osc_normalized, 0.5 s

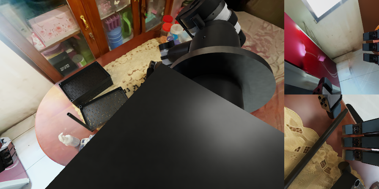R 188 -370 31, -2 -3 -100, -14 -99 4, 31, tips -111 -66 130, -102 -103 130, -77 -121 128, -54 -139 121. L 606 418 182, 78 54 -33, 52 -84 -14, 114, tips -111 42 144, -162 175 129, -136 197 129, -109 215 122. Base. Head -52 62. Camera 19 -49 904, 29 -37 -88, -79 -62 0

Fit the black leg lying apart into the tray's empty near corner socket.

[0.003, -0.015, -0.114, -0.002, 0.004, 0.001, 0.47, 0.000, 0.000, 0.000, 0.000, 0.000, 0.000, 0.000, 0.000, 0.000, 0.000, 0.000, 0.000, 0.002, -0.008, -0.026, -0.003, 0.004, -0.002, -1.00, 0.000, 0.000, 0.000, 0.000, 0.000, 0.000, 0.000, 0.000, 0.000, 0.000, 0.000, 0.000, 0.000, 0.000, 0.000, 0.000, 0.000]
